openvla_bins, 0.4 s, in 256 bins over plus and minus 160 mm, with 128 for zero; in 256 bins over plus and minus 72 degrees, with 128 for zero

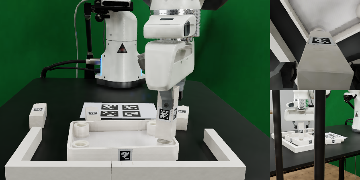R 71 15 598, 0 97 23, 37 -21 90, 55. Camera 276, 3 -97 -24

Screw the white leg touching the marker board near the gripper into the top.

128 128 128 128 128 128 179
